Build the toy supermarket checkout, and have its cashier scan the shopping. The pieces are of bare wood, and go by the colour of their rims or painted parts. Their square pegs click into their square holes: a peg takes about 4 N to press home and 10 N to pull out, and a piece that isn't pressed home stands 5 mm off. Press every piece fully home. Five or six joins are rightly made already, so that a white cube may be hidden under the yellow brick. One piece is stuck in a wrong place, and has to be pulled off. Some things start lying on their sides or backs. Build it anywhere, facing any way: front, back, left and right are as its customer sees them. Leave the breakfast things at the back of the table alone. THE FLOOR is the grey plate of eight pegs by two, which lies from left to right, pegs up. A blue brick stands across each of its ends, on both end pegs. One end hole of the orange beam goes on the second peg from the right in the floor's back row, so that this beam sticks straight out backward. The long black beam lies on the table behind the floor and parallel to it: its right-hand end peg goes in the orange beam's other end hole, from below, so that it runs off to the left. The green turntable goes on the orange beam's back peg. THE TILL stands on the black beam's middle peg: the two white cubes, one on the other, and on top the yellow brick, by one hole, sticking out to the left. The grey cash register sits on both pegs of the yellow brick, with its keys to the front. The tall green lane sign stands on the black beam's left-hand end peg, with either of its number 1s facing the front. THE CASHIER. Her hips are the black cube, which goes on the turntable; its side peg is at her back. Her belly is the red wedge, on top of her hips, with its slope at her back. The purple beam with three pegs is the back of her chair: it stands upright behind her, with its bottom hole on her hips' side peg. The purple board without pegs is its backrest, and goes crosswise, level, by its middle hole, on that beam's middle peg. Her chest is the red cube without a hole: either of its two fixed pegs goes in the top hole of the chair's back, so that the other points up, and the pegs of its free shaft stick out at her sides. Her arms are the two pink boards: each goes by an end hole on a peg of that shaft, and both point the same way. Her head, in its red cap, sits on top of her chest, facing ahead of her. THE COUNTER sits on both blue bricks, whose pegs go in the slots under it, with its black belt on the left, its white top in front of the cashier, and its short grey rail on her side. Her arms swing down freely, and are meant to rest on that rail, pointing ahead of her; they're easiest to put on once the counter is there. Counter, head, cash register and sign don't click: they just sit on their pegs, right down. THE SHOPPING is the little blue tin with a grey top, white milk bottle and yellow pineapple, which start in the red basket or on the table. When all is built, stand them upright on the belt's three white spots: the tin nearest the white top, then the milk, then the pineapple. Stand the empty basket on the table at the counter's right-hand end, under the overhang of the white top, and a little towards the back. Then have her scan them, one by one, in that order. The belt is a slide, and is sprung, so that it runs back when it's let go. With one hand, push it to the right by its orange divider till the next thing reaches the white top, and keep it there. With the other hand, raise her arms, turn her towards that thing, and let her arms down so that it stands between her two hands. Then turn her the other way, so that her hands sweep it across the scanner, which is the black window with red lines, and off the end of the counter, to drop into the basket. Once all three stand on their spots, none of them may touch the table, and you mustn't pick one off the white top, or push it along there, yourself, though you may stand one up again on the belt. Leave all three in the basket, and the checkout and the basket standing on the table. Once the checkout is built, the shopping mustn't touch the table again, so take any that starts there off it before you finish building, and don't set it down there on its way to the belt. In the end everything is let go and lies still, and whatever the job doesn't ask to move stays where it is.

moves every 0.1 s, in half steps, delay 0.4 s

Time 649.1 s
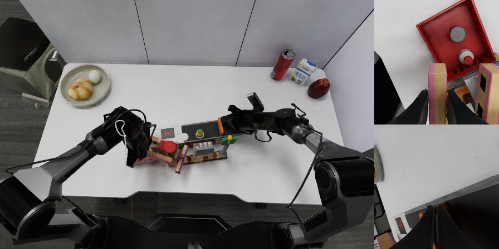C565 R528687342430564533557577471000 L462682312499600500530500595016

R462496496 L508502532500544506500
R462496496 L512502531500544506500
R468496498 L514498529502544508500
R472496500 L516494529504544508500
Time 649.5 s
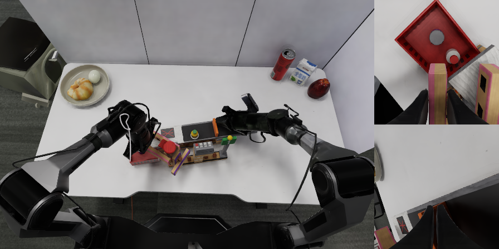C565 R522687341430564533557577471000 L463681318497600503555499584016

R478496499 L518492527506544508500
R482496501 L520490525506544508500
R488496501 L521488523506544508500
R492496502 L525486522508544507500
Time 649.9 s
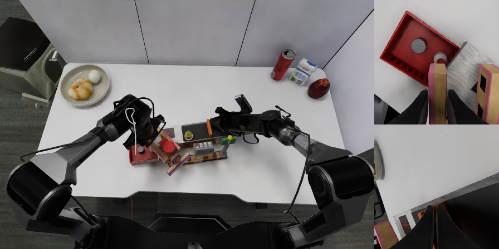C565 R518687340431564533557577471000 L465681322496600505572499570016

R494496502 L525486521508544506500
R496496502 L527484518508544506500
R496496502 L527484516508546504500
R496496502 L529486516510546503500
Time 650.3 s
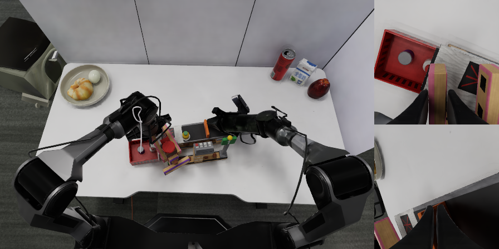C565 R515687340431564533557577471000 L469680327495599511587500549016

R496498502 L529484514510546503500
R498498502 L531484512510546503500
L531488510508546502500
L531494510506544502500
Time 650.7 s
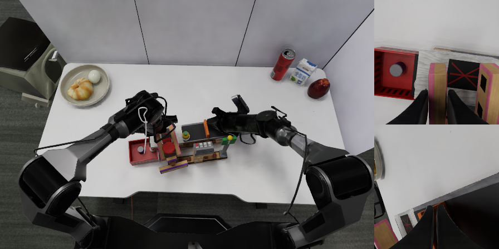C565 R515687340430564533557577471000 L473678329496599516596500527016

L533498510506544500500
L533500508504544500500
L534502506504546500500
L534502504504546500500
